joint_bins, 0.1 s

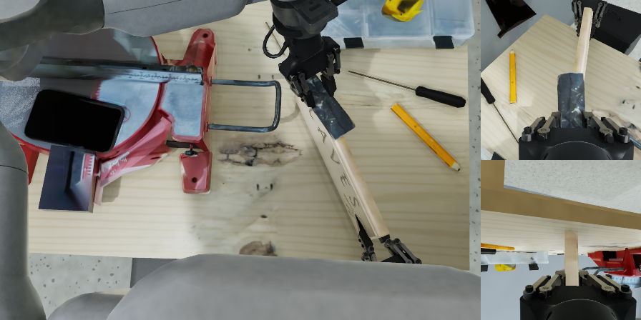R joints -131 64 37 110 -163 -35 14, 208 -209 57, 87 43 -23, -44 90 1, 19. L joints 153 82 -100 -72 -33 -3 68, 383 -127 123, -41 -30 -86, -58 81 -1, 31. Camera 112 -9 1029, 19 1 -98, 4 -100 0

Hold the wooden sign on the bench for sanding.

128 128 128 128 128 128 128 0 128 128 128 131 128 125 130 58
